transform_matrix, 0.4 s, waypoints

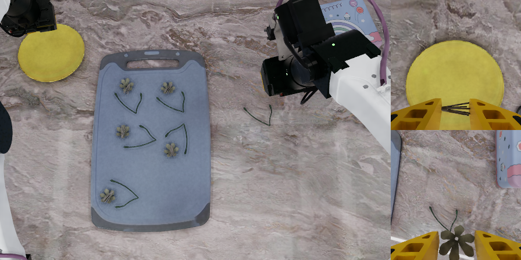R 388 -152 137, 38 12 -92, 25 -97 -2, 31. L 531 334 95, 28 5 -96, 18 -98 0, 24. Camera -1 -10 871, 36 2 -93, 1 -100 -2
right matrix: 0.891 0.249 0.378 0.388 0.222 -0.968 0.116 -0.152 0.395 -0.020 -0.918 0.137; gripper: 0.031
left matrix: 0.944 0.178 0.278 0.531 0.171 -0.984 0.052 0.334 0.282 -0.002 -0.959 0.095; gripper: 0.024

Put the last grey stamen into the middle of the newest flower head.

right matrix: 0.856 0.307 0.415 0.353 0.275 -0.952 0.135 -0.113 0.437 -0.001 -0.900 0.137; gripper: 0.026
left matrix: 0.947 0.179 0.267 0.529 0.172 -0.984 0.049 0.335 0.271 0.000 -0.963 0.087; gripper: 0.020
